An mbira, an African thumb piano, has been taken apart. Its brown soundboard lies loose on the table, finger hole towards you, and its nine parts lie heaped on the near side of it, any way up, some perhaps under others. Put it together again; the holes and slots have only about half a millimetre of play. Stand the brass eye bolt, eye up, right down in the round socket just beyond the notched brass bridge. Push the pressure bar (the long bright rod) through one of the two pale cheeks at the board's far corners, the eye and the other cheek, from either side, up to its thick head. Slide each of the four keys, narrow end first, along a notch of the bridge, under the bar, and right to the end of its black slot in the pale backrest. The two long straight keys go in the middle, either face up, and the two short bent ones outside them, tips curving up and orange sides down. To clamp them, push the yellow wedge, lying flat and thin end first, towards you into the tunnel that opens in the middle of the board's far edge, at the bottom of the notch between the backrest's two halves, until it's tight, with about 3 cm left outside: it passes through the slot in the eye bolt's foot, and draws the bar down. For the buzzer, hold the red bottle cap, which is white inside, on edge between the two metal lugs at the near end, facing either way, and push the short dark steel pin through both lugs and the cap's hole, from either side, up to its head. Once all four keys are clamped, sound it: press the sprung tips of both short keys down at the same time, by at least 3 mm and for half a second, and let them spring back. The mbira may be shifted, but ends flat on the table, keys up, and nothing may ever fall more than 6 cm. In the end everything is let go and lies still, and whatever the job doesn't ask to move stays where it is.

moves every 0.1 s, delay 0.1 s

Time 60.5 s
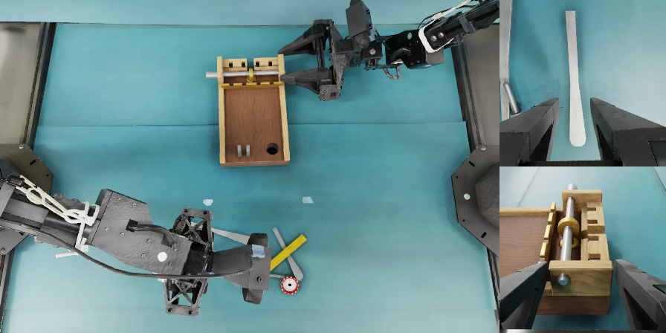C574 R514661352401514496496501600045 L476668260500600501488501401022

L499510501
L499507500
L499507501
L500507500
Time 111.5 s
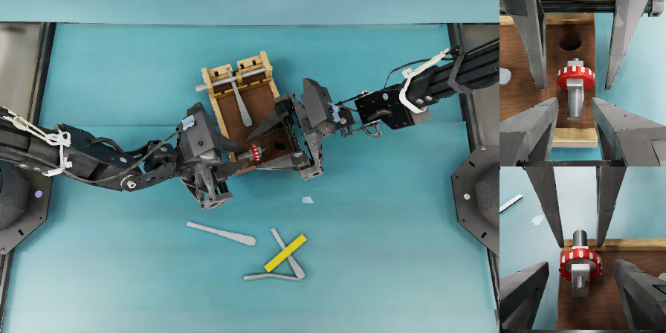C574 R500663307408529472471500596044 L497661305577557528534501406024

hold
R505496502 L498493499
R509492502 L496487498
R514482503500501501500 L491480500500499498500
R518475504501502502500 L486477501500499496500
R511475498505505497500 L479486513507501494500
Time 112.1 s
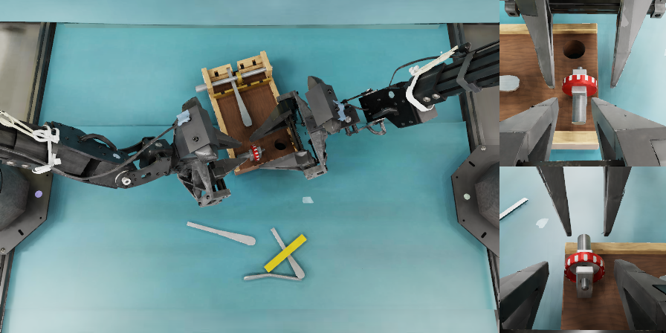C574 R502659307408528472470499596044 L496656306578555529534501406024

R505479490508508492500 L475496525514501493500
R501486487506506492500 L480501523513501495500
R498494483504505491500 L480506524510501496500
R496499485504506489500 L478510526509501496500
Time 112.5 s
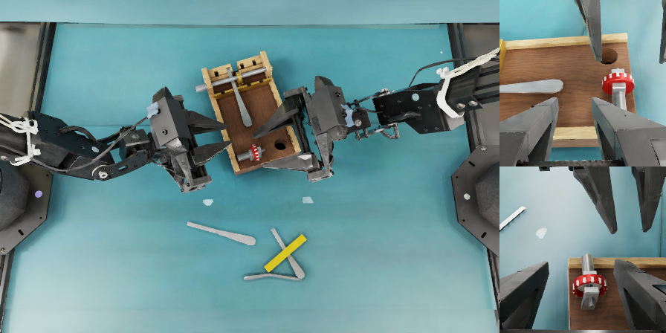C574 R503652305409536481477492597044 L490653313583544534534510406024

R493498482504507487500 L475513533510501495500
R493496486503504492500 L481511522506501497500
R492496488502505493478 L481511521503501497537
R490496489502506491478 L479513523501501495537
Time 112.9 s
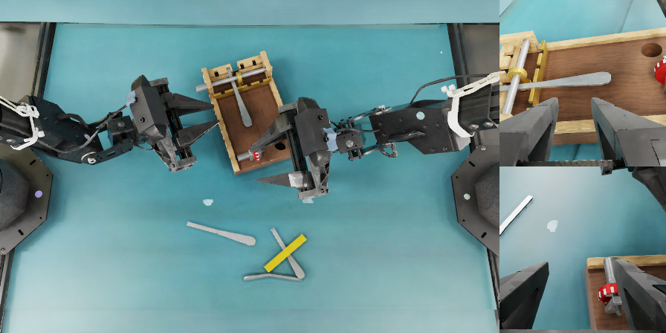C574 R501653299414549489482490598035 L484654323586534537533517407037

R488496484502507489488 L474513531501500493523
R491495486502504493500 L480511522500500496505
R491495487501506492500 L481511519497501494500
R489495488500508490500 L480513521494502491500
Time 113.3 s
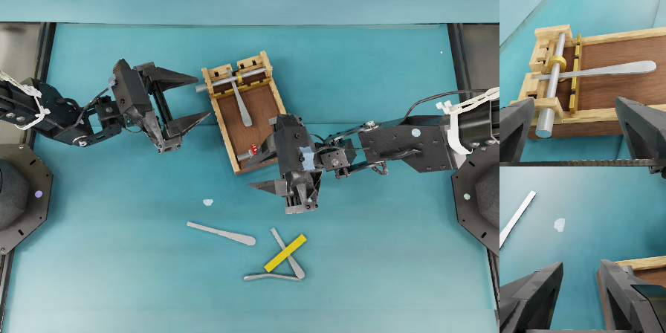C574 R498654295420560496487489599023 L478656333589526537534515407060

R488495483500507490500 L476513527494501490500
R487496484502507490500 L484511522494502490500
R490499488501505490500 L493508508496503494500
R489499484498507487500 L501506504496505493500
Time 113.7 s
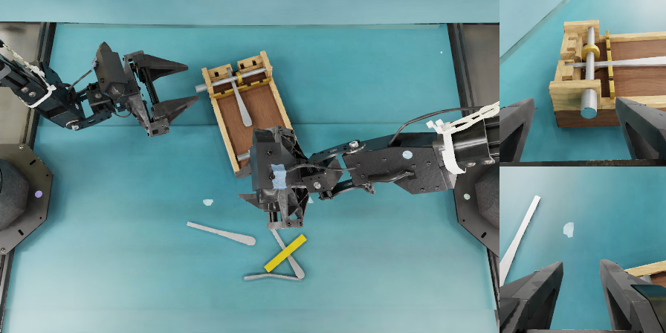C574 R494653290427568503493489599023 L473659342592518536535506407060

R487500480494511484500 L505506502496504495500
R486500475493513482500 L507505504497501497500
R486500475494512482500 L505504501
R487499477494512482500 L502504498
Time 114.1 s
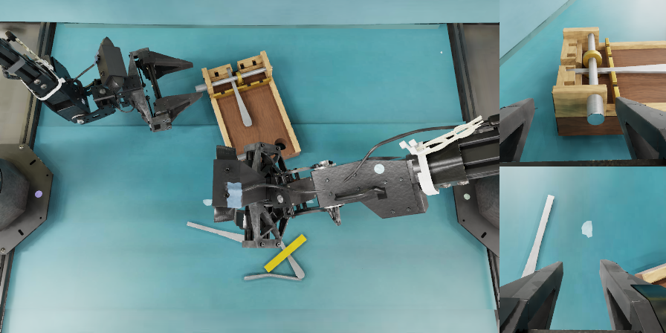C574 R490654283442581508504493600023 L475659344594513532532501405060

R487501480494511482500 L501504495
R488502481494510482500 L500504495
R491509484494510482500 L500503495
R493513486494510482500 L500503496
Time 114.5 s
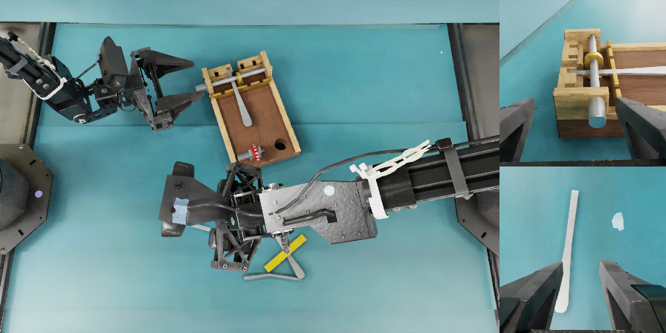C574 R486656276463593508516498599023 L475659344594513532532501405060

R495508493496506488500 L499503497
R497507497498504492500 L498503498
R498508499498503494500 L499501498
R498508500499503494500
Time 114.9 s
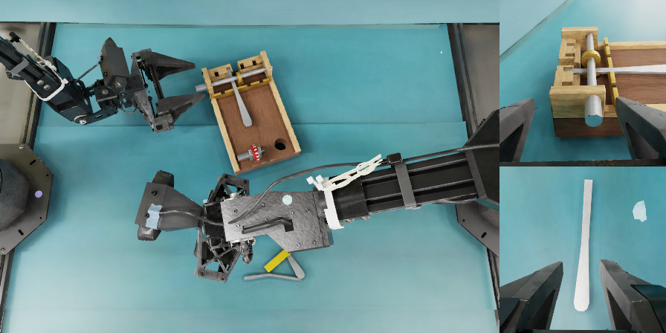C574 R485662272479598505523500597023 L475660343594513532532501405060

R498506501499503495500
R498502503499503497500
R498500503
R498501504
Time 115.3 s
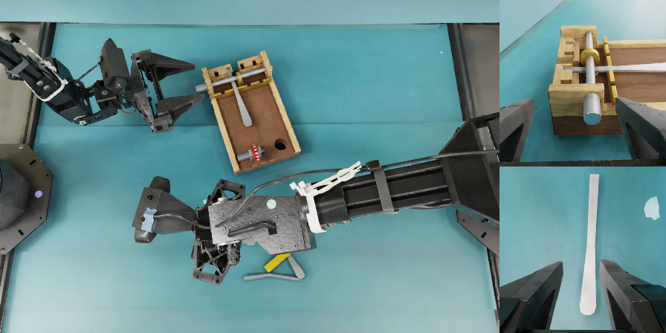C574 R485666271486599504524500597023 L475660343594514532532500405060

R498502504
R497502504
R499502504
R500500505
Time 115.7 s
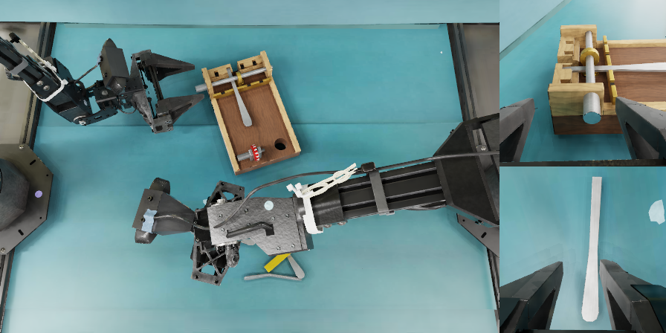C574 R484668271485599504524500597023 L475660343594514532532500405060

R500498505
R501498505
R501498505
R501497505
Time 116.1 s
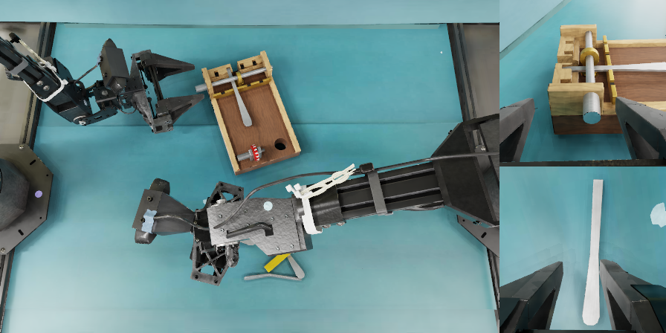C574 R484668271485599504525500597023 L475660343594514532532500405060

R501497505
R501497505
R501497505
R501497503
R500497501
R500496500
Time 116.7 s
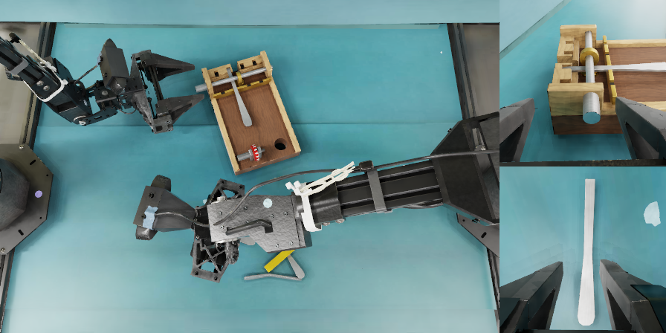C574 R484669272486599504526500597023 L475660343594514532532500405060

R500496500
R499496499
R499498499
hold
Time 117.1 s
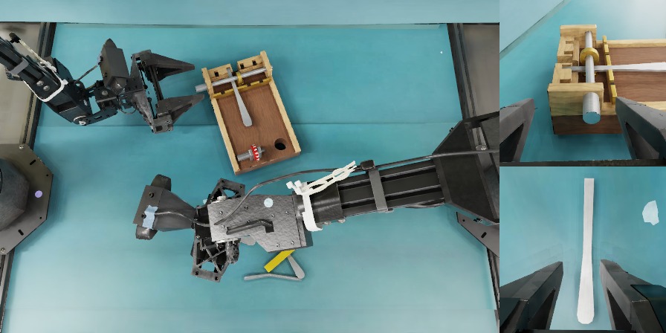C574 R484668272485599504526500597023 L475660343594514532532500405060

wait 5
R498501501499500497500 L505500503
R497502501498501493500 L510502503
R499508502497501490500 L514502504
R502515503496501488500 L515502505
R502514504497500491500 L511503505
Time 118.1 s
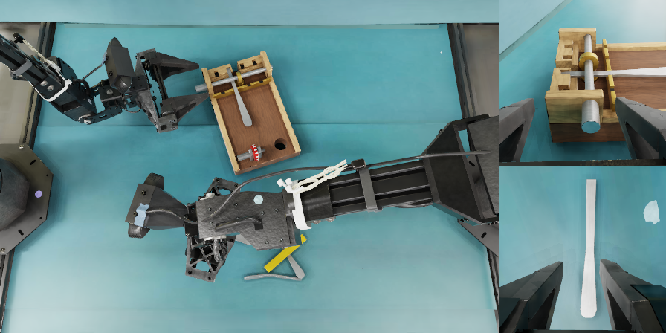C574 R484667272492600502527500596023 L478660344594514532532500405060

R501514503498500494500 L506503504
R501516502499500495500 L503502502
R501515500500500496500 L502502502
R501514501500500497500 L502502501
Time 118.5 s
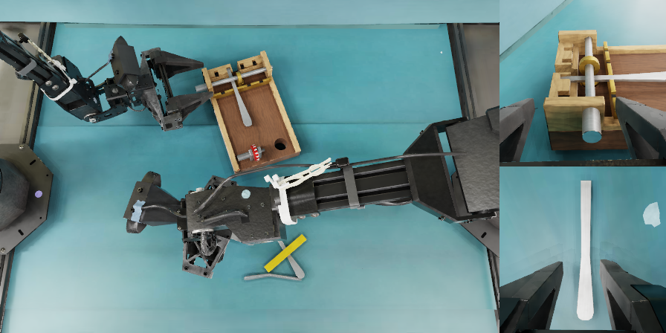C574 R484670273498600500528500596023 L479661344594514532532500405060

R500514501 L502502501
R502514501
R504513501500499497500
R505512501500499497500
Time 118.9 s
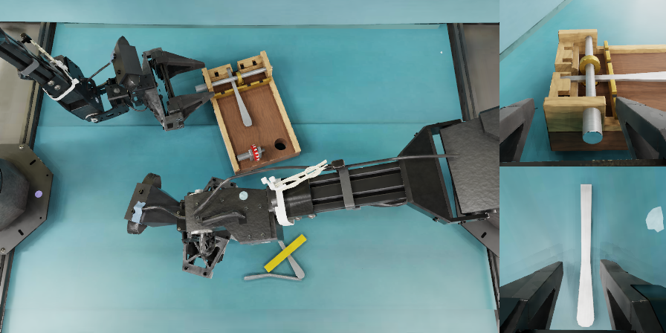C574 R484671273499600500528500596023 L480661345594514532532500405060

R506512502500500496500
R505511501500500497500
R505511501500500497500
R505511501500500497500
R505511501500500497500
R504509501
R503505501
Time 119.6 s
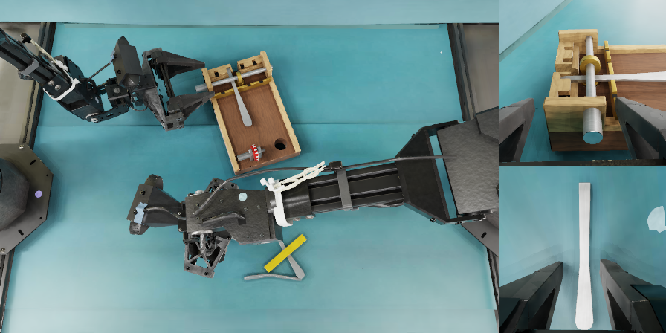C574 R485673273500600500528500596023 L480661345594514532532500405060

R502504501
R502504501
R502504501500500499477 L500500500500500500460
R502504501500500499477 L500500500500500500460
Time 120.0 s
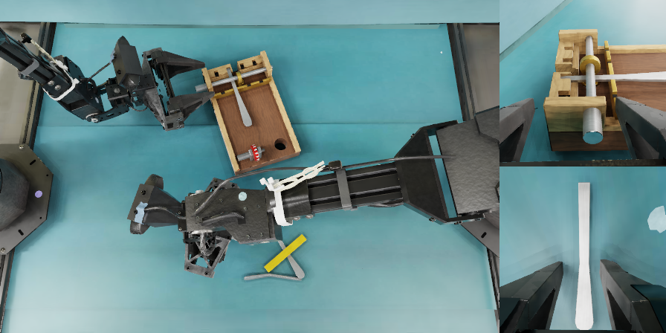C574 R485673273501600500528500596017 L480661345594514532532500405053

R501502503500500499490 L500500500500500500460
R501502501500500499494 L500500500500500500460
R501502501500500499494 L500500500500500500460
R501502501500500499494 L500501500500500500460
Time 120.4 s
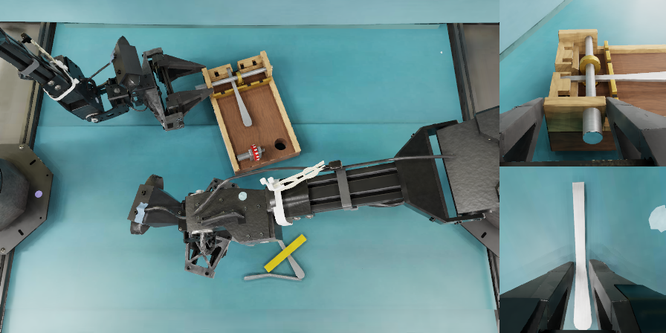C574 R485673273501600499527500596007 L480661345594514532532500405045

hold
R501502501
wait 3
R500502501
hold
R500502501
R500489502 L501500501500503500490
R501477503 L502500503500505500490
R500464507500503501494 L503500505500507501490
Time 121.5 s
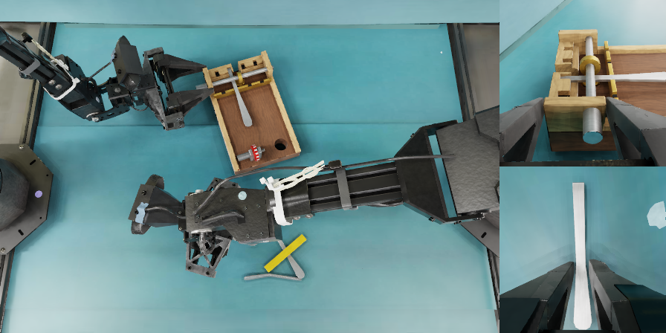C574 R486673273503600500527499596007 L480661345594513530530500405045

R498452510500506503494 L504500505500509501490
R494445511500507505494 L503500506500508500490
R497451517500513505494 L504500506500510500490
R500458522500520505494 L505500508500511500490
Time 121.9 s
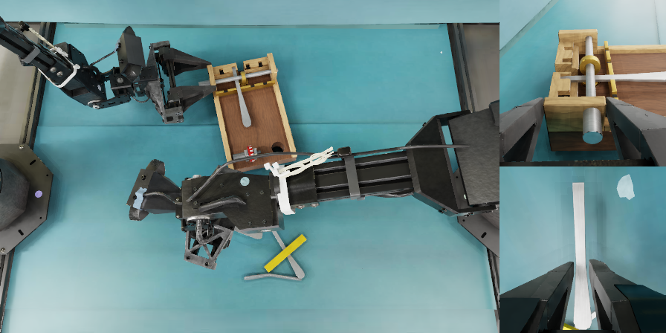C574 R488664276507600500534498594007 L482661346597514520521500402045

R501465526500523505494 L506499509500512500490
R505472529500524504494 L507500509500513501490
R506479529501523504494 L507500508500513501490
R507482528501523504494 L507500508500513500490
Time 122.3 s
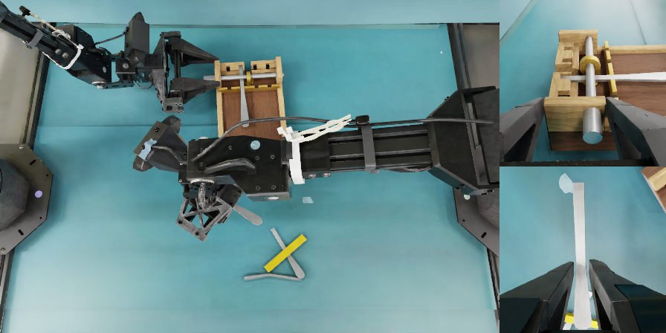C574 R490657286505600499558498581007 L485661349599514505505500400045

R506484527500523504494 L507500507500512500490
R507486528500523503494 L507500507500512500490
R506487530500524503494 L508499507501513500490
R506487530501524503494 L508499507500513500490
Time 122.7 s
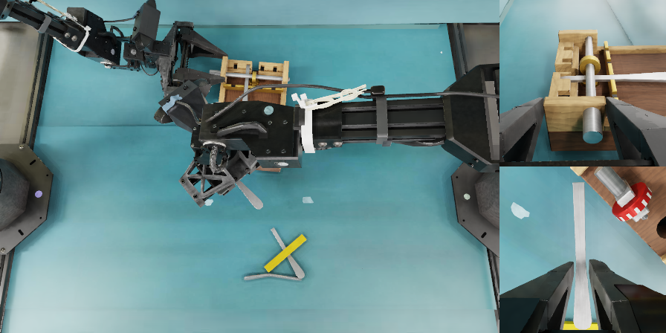C574 R493656296504600499579497561007 L488661351599513490489500401045

R506488530501523503494 L508500506500512500490
R507487529501523503494 L508500506501512501490
R507488529501523503494 L508499505501511501490
R507488529501523503494 L506500504501510501490
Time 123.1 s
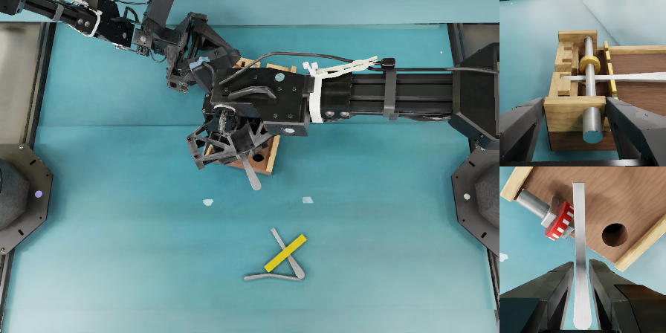C574 R497656306504600498594497535007 L492661352596513474474500403045

R506487530501523504494 L503499503501506500490
R506488529501523504494 L500500503
R507488529501524503494 L499499503
R507489528501524503494 L499499502
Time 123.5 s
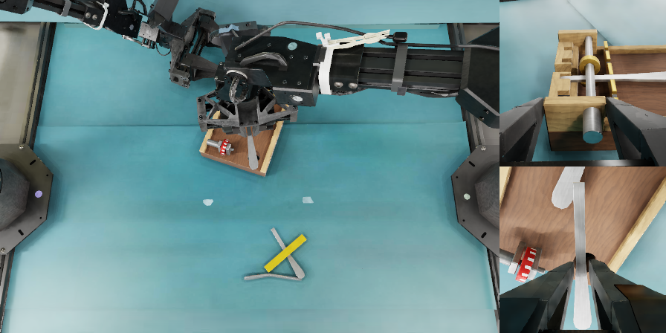C574 R500656316503600498600497506007 L493661353594513468467500405045

R506491526501523502494 L499500503
R505493523501522502494 L499500502
R502493515501515502494 L499499502
R501498509501512503494
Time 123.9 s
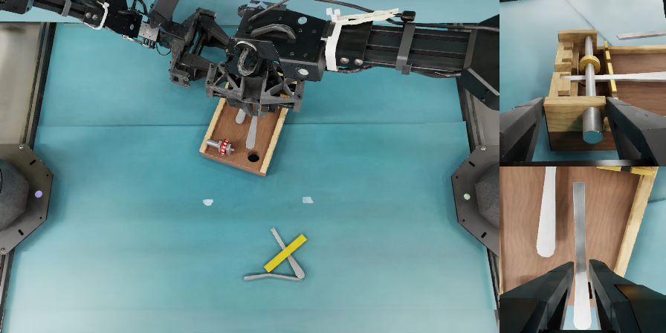C574 R503656325503600498598497478007 L493661353594513468467500406045

R500502506501510502494
R499502505501510502494
R499498503501506502494
R499500503501503501494
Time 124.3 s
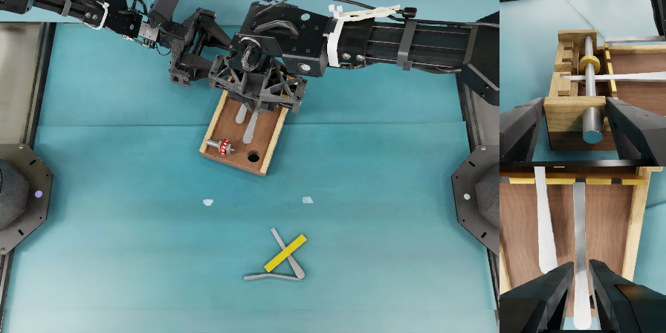C574 R503658327501600498594498467007 L493661353594513468467500406045

R499503501
R499504501
R499507501
R499505501
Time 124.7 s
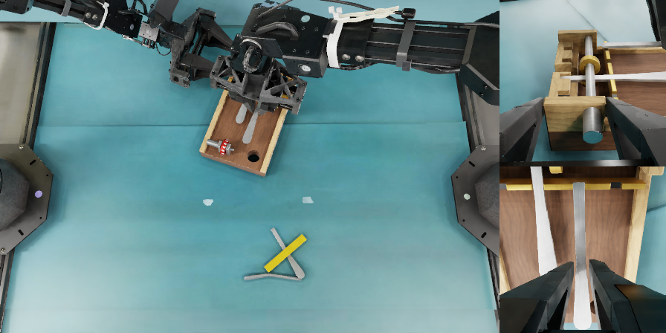C574 R503659327501600498594498465007 L493661353594513468467500406045

R499502501
hold
hold
hold
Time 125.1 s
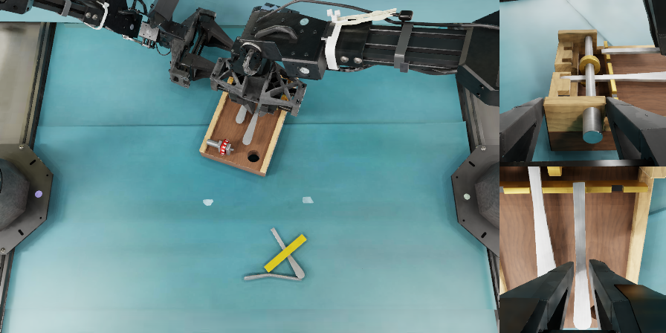C574 R503661327501600498594498465007 L493661353594513468467500406045

hold
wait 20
R500503500499500501494
R500506502498500502494
R501506501498500502494
